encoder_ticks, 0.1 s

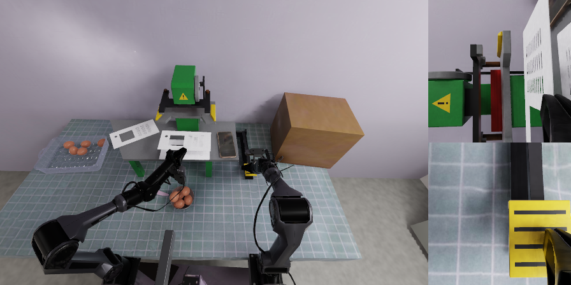R joints 0 98 -61 6 27 -5, 416 -288 86, 47 1 -88, 2 -100 0, 0. L joints -40 83 -49 -13 -29 107, 382 46 274, 85 -52 -3, -2 2 -100, 2. Camera -69 -65 893, 63 -2 -78, 0 -100 3
2051,3168,1349,2115,2353,1993,0,1591,2991,1486,1896,1720,3263,2

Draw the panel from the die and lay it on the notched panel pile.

2051,3168,1349,2115,2353,1993,0,1566,3005,1611,1904,1560,3239,0
